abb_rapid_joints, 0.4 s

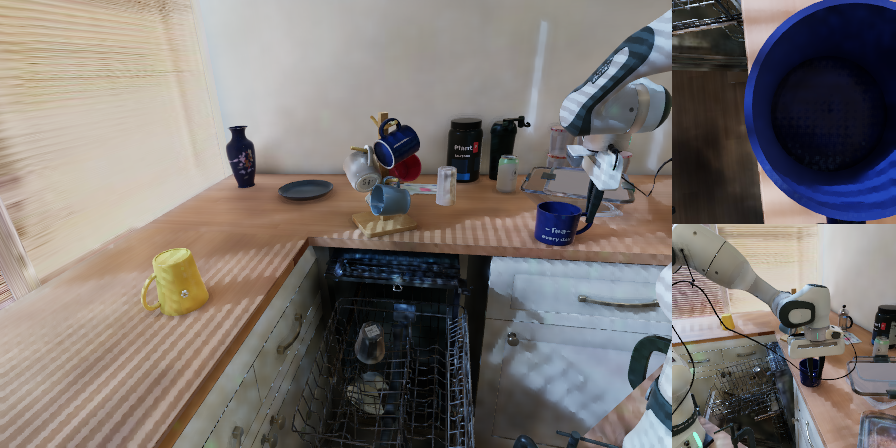R joints -11 -4 -36 -131 -3 130 -37, 348 -371 72, 0 0 -100, 60 -80 0, 13. Camera -60 605 478, 79 -46 -40, -53 -85 -7
MoveAbsJ [-10.9,-4.3,-35.8,-131.3,-3.3,129.8,-36.6], vmax, fine, tool0;
g_MoveTo 12.9;

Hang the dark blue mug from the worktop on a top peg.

MoveAbsJ [-10.7,-7.4,-35.6,-129.1,-5.2,125.0,-35.1], vmax, fine, tool0;
g_MoveTo 0.0;
